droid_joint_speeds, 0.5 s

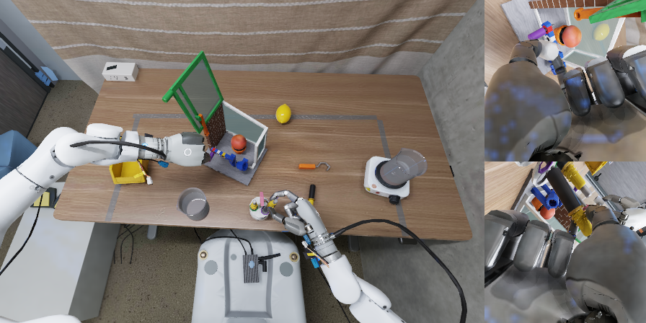R joints -95 -51 -19 -119 -4 21 -26, 341 -68 146, 27 91 -31, -95 30 5, 16, tips -51 -150 234, -50 -175 235, -26 -143 137, -5 -145 133, 14 -152 126. L joints 8 75 55 -114 80 -46 20, 491 162 177, 60 2 -80, 16 -98 9, 18, tips -57 155 215, -58 184 217, -29 154 120, -8 155 117, 11 162 110. Camera 146 2 863, 42 2 -91, 2 -100 -2

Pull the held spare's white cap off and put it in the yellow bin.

[0.00, 0.00, 0.00, 0.00, 0.00, 0.00, 0.00, 0.91, 0.000, 0.000, 0.000, 0.000, 0.000, 0.000, 0.000, 0.000, 0.000, 0.000, 0.000, 0.000, 0.000, 0.000, 0.000, 0.09, -0.02, -0.15, 0.32, -0.09, -0.14, -0.02, 0.87, 0.000, 0.000, 0.000, 0.000, 0.000, 0.000, 0.000, 0.000, 0.000, 0.000, 0.000, 0.000, 0.000, 0.000, 0.000]
